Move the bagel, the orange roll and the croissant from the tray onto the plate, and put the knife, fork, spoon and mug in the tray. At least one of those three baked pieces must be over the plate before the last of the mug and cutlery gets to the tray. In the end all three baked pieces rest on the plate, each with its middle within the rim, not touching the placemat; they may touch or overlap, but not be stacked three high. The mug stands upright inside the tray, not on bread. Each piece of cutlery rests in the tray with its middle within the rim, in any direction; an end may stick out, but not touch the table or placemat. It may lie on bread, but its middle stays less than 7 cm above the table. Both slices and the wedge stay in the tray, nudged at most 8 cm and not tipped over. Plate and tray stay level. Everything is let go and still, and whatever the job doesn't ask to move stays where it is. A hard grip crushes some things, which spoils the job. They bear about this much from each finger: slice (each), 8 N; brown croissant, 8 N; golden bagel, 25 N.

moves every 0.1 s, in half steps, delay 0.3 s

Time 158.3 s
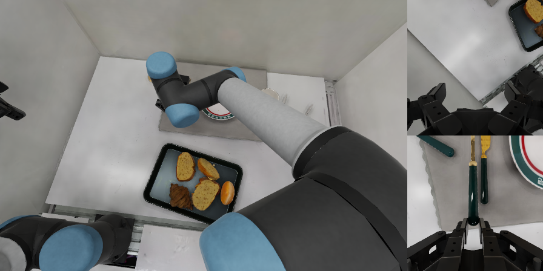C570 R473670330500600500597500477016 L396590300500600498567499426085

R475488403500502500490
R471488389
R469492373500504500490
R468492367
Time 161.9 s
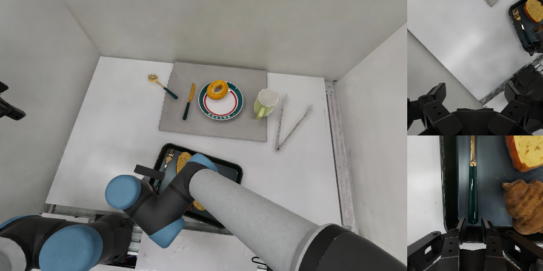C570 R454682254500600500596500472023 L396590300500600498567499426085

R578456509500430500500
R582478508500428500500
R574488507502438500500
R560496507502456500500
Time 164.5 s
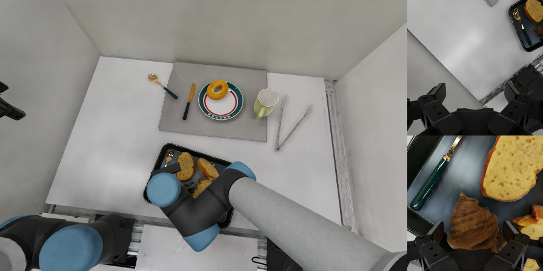C570 R477686256500600501594500535085 L396590300500600498567499426085

hold
hold
R500502500498500500487
R500500500500500500487
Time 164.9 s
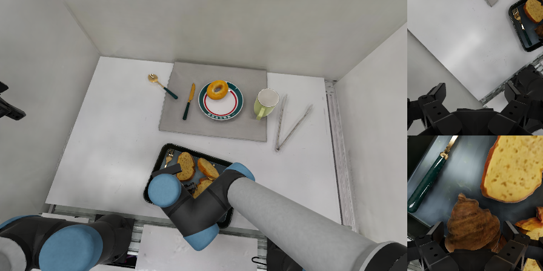C570 R477687256500600501594500535085 L396590300500600498567499426085

R500498500500500500488
hold
R500490500
R500484500
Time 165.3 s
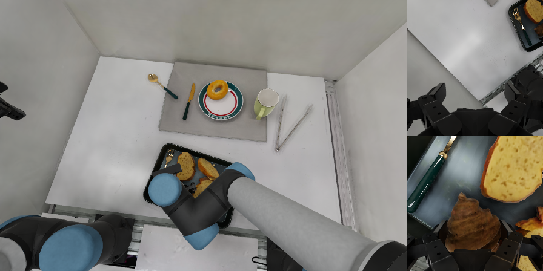C570 R477687256500600500594499535072 L396590300500600498567499426085

R498468500
R498458502
R498448502
R500448502
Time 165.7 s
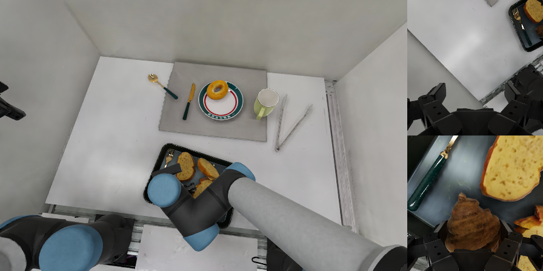C570 R477686256501600500594499535072 L396590300500600498567499426085

R498452500
R498456500
R498472500
R500486502
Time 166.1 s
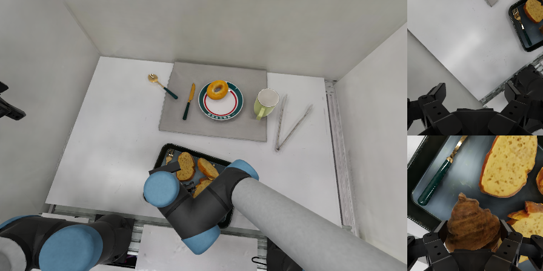C570 R478676256501600500594499535072 L396590300500600498567499426085

hold
hold
hold
hold
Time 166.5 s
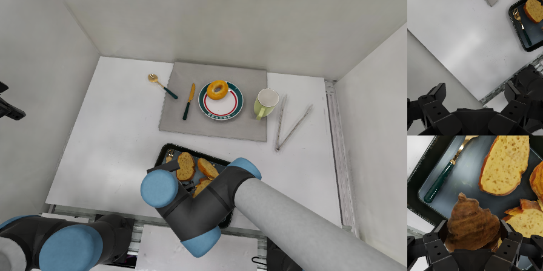C570 R477673256500600500594500535072 L396590300500600498567499426085

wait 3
R507494517
R513488534
R525480561500496500500
R531476574
R541474599500494500500
R547476612500494500500
R553484628500492500500
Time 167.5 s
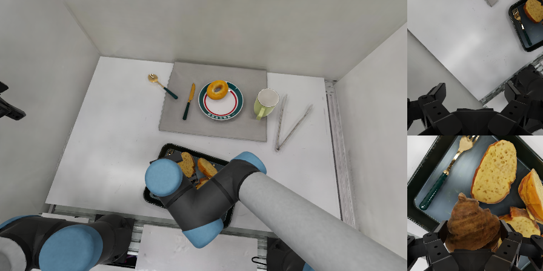C570 R481670265500600500593500537072 L396590300500600498567499426085

R556490633500492500500
R557498635498492500500
R557502635498492500500
R557504635498492500500
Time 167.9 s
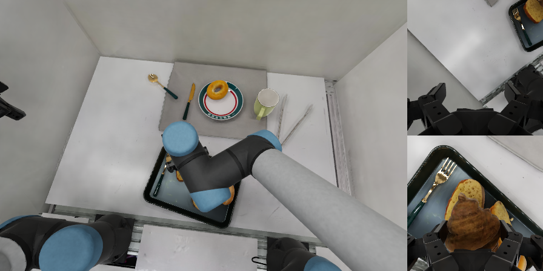C570 R490666288500600501591500541072 L396590300500600498567499426085

R559504635500492500500
R556504633500492500500
R556506631500492500500
R553508624498492500500
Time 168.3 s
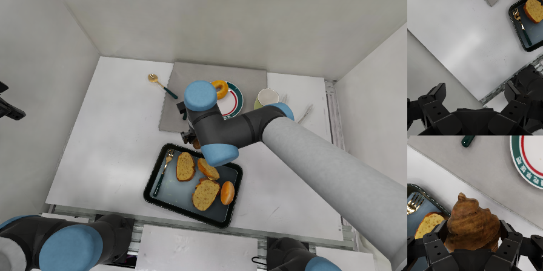C570 R501666313500600500589500545072 L396590300500600498567499426085

R549512614498492498500
R540528595
R534542582
R524558553
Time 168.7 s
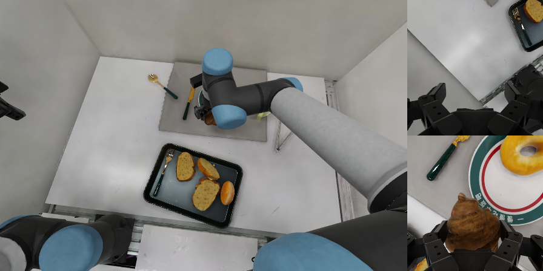C570 R510666336500600500587500550072 L396590300500600498567499426085

R518564538
R509560517
R505554509
R502538500
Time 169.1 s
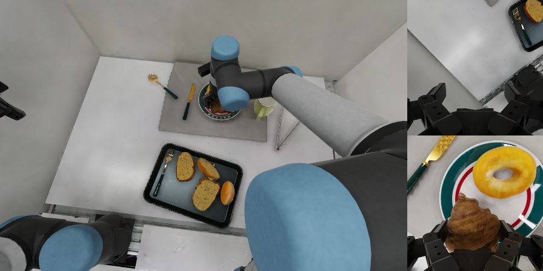C570 R515674347500600500586500551072 L396590300500600498567499426085

R502532498
R502518498
R500514498
R502508498
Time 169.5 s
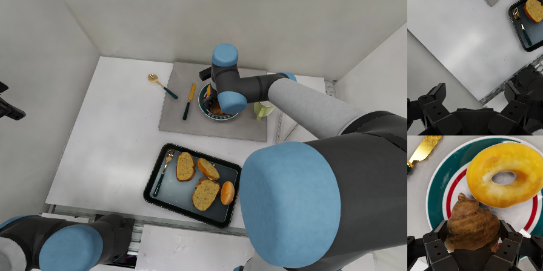C570 R516681349500600500586500551072 L396590300500600498567499426085

R502508498
R502506498
R500506498
R500504498
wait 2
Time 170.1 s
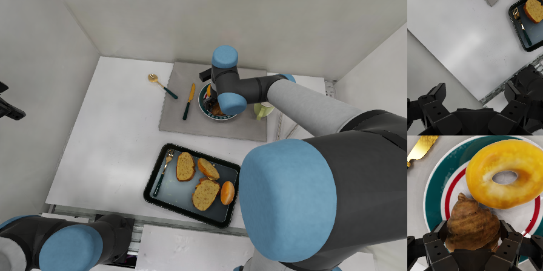C570 R516682349500600500586500550072 L396590300500600498567499426085

hold
R500500500500500500511
R500500500500500500511
R498482500500500500510
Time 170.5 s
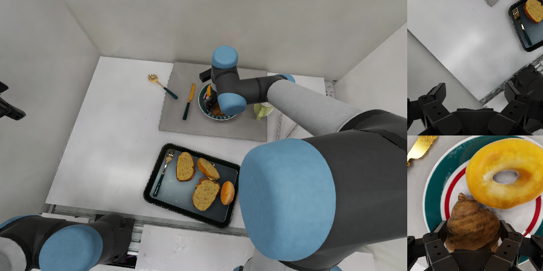C570 R516683348500600500586500550072 L396590300500600498567499426085

R498464498
R480442499500512500500
R462430500502526502500
R423438501502550502500
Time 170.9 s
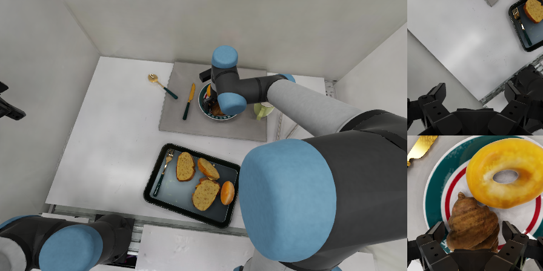C570 R516680348500600499586500550083 L396590300500600498567499426085

R401454501502564500500
R391476500500570500500
R399488499500564500500
R415496499500554500500
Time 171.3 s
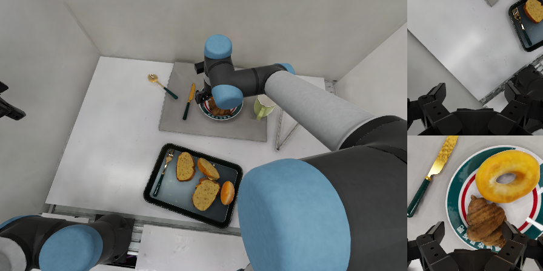C570 R504671348500600500596500526083 L396590300500600498567499426085

R423496499500548500500
R441496499500532500500
R449498499500522500500
R472498500500508500500
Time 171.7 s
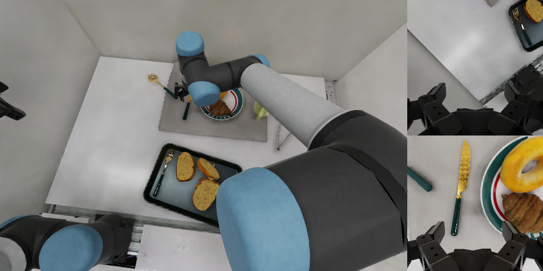C570 R488670348500600500599500490083 L396590300500600498567499426085

R488498500
hold
hold
hold
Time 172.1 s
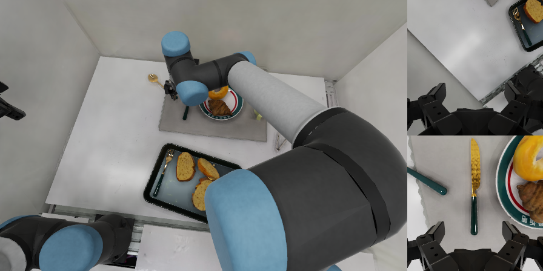C570 R482670347500600500598500480083 L396590300500600498567499426085

hold
R500512500500500500460
R500528500500500500460
R500548500500502500460
R500558500500502500460
R502558500500502500476
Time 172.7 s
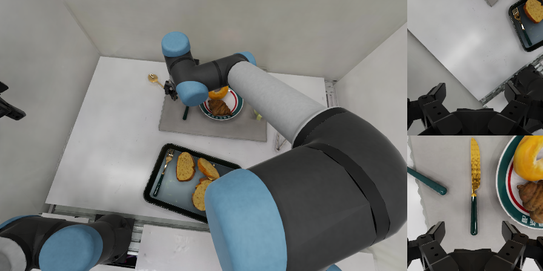C570 R482671347500600500598500480066 L396590300500600498567499426085

R502552500500500500484
R502538498
R500530498
R502518498
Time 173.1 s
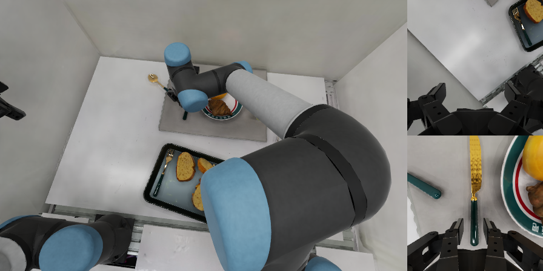C570 R482681347500600500598500480026 L396590300500600498567499426085

R500512500
R502506498
R500504500
hold
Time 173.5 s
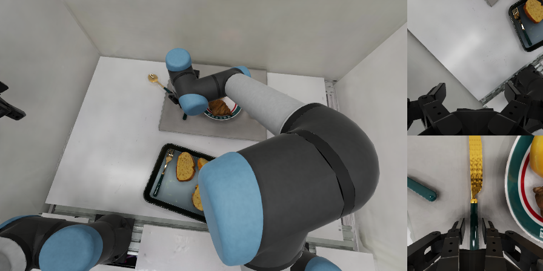C570 R482684347500600500598500480026 L396590300500600498567499426085

hold
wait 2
R500502500500500500474
R500500500500500500474
R500500500500500500474
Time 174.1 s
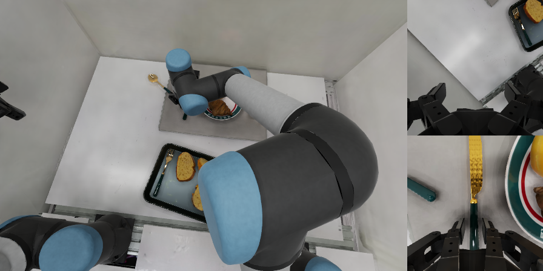C570 R482684347500600500598500480026 L396590300500600498567499426085

R502498498500500500488
R500486500500500500487
R500472500500500500487
R500450500
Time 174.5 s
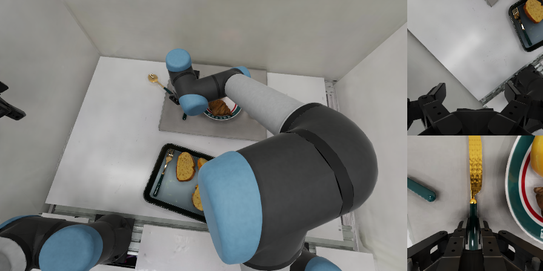C570 R482684347500600500598500480013 L396590300500600498567499426085

R500434500
R500430502
R499434504
R498458502
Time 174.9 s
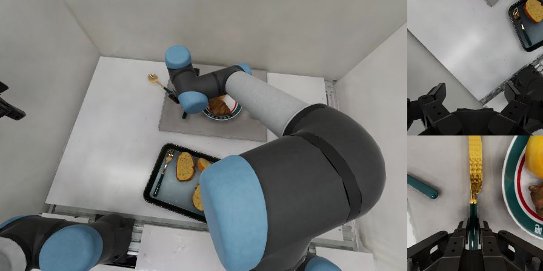C570 R482678347501600500598499480013 L396590300500600498567499426085

R498474502
R500490502
R498490502
R498490502
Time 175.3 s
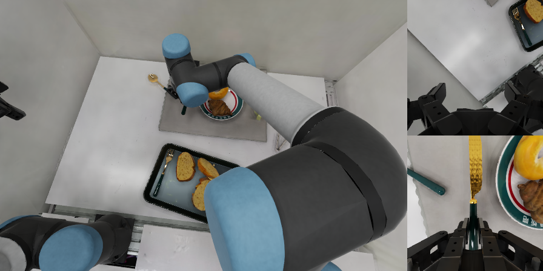C570 R482671347501600500598499480013 L396590300500600498567499426085

R498490502
R500494502
hold
hold
hold
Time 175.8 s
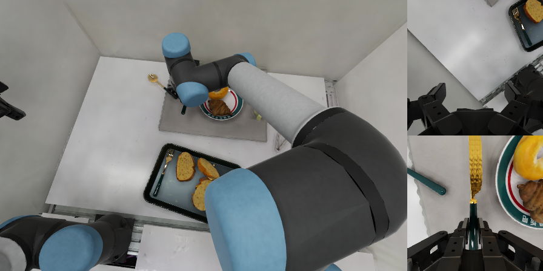C570 R482670347500600500598500480013 L396590300500600498567499426085

hold
R497492482
R492486463
R486480433
R482478418
R478478392
R475478376
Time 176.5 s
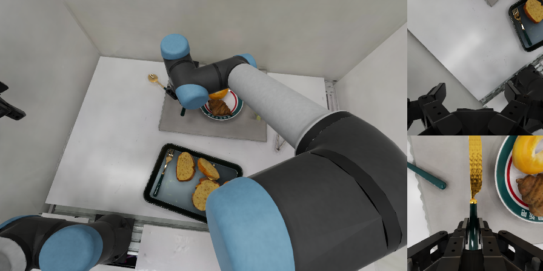C570 R481668342500600500598500480013 L396590300500600498567499426085

R473484360500498500490
R470490355
R470498351
R470502351
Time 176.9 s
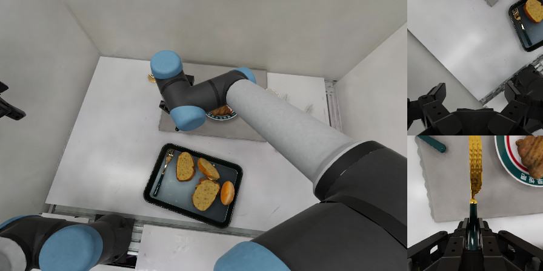C570 R476664321500600500598500480013 L396590300500600498567499426085

R470502353500498500490
R472502353
R474510364
R475520374
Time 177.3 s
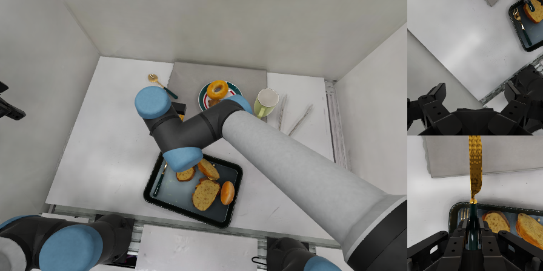C570 R471663294500600500598500481013 L396590300500600498567499426085

R481544402
R486560419
R493572451
R495574466
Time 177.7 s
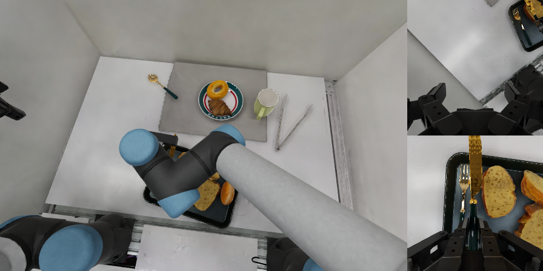C570 R466666271500600501598500481013 L396590300500600498567499426085

R500566486
R501558492
R501542496
R503534495
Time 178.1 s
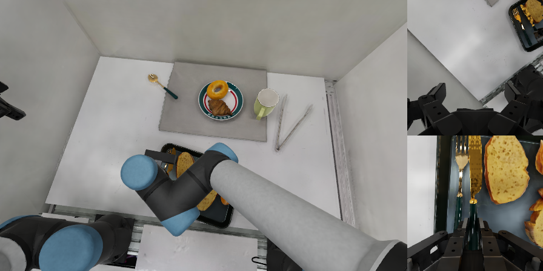C570 R465678264500600501598500481013 L396590300500600498567499426085

R503520495
R503514495
R501508496
R501508496
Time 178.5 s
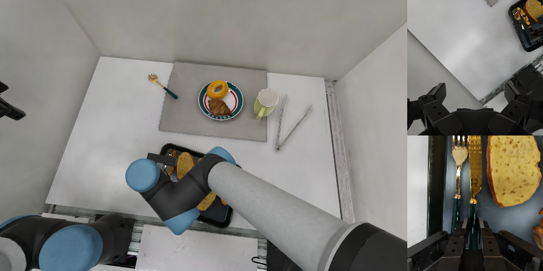C570 R465683264500600501598500481013 L396590300500600498567499426085

R502504498
hold
hold
hold
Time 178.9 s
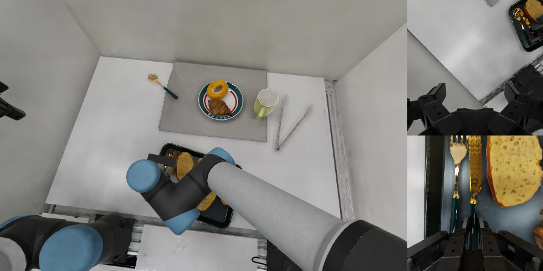C570 R465684264500600500598500481013 L396590300500600498567499426085

R500500500500498500514
R500500500500498500507
R500482500500498500507
R500466500
R500438502
